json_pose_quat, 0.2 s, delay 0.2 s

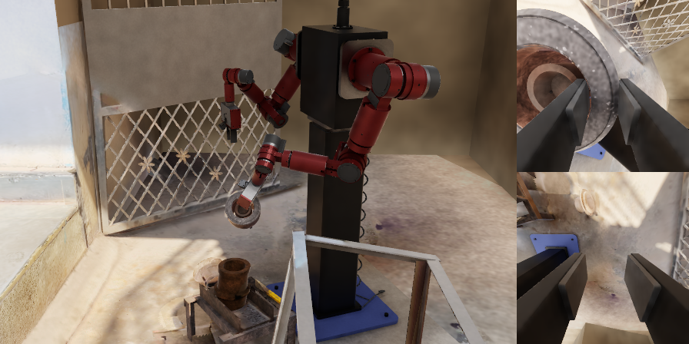R 268 -451 628, -4 0 -100, 0 -100 0, 36. L 342 1 542, -8 -74 -67, -70 -44 57, 25. Camera 940 1740 1308, -32 -88 -34, -94 34 0
{"right": {"position": [0.268, -0.451, 0.628], "rotation": [0.001, 1.000, 0.000, -0.021], "gripper": 0.036}, "left": {"position": [0.342, 0.001, 0.542], "rotation": [0.390, 0.839, -0.360, 0.119], "gripper": 0.025}}

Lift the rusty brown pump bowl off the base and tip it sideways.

{"left": {"position": [0.375, -0.004, 0.664], "rotation": [0.631, 0.767, -0.041, 0.108], "gripper": 0.000}}
